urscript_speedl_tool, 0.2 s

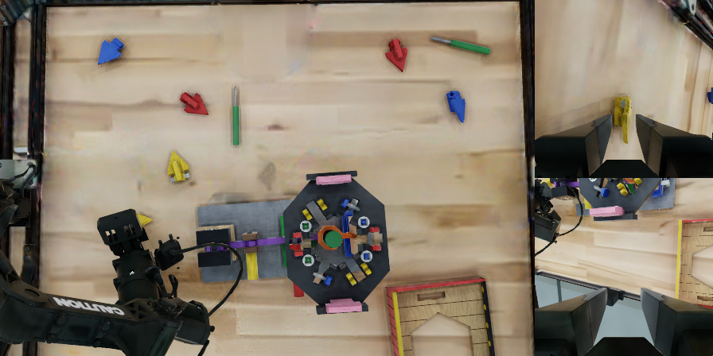R 150 596 -218, -41 91 5, 91 41 4, 33. L -258 840 -48, -31 76 57, -13 -63 77, 26. Camera 870, -3 100 5, 100 3 0

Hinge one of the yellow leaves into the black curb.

speedl(in_tool([0.000, 0.000, 0.000, 0.00, 0.00, 0.00]), a=5) # right
rq_move(148) # right
speedl(in_tool([0.000, -0.002, 0.015, 0.00, 0.00, 0.00]), a=5) # left
rq_move(172) # left
